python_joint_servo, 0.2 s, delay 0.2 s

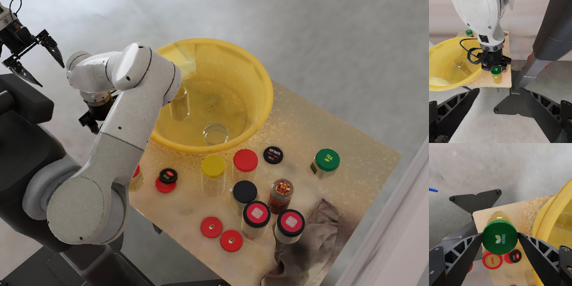R joints 23 -103 -35 -93 133 50 -15, 275 124 161, 0 1 -100, 98 -21 0, 66. L joints 75 42 -49 -117 -68 -23 -64, 245 287 324, 2 -67 -74, -100 -3 0, 81. Camera -98 -571 1248, 41 32 -85, 62 -79 0
right.servo_j([0.408, -1.790, -0.610, -1.623, 2.324, 0.875, -0.255])
right.gripper.move(0.066)
left.servo_j([1.307, 0.727, -0.859, -2.035, -1.193, -0.400, -1.119])
left.gripper.move(0.081)

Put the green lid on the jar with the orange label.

right.servo_j([0.404, -1.811, -0.642, -1.616, 2.320, 0.842, -0.236])
right.gripper.move(0.025)
left.gripper.move(0.082)
